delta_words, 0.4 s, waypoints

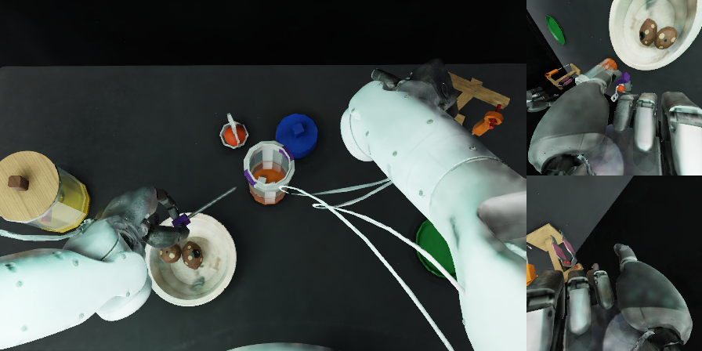R 219 716 341, -15 89 43, -99 -14 -7, 50, tips -58 -62 201, -55 -124 201, -26 -72 102, -8 -80 92, 10 -87 83. L -139 793 117, 44 89 -8, -58 35 74, 12, tips -40 87 189, -42 109 190, -23 77 100, -6 82 91, 13 89 80. Camera 951, 0 97 24, 100 0 0

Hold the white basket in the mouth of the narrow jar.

R left 107 down 16 away 47 tipaway 5 ccw 29 tipleft 1r500500500 L right 0 close 12t500500500i500500500m500500500r500500500
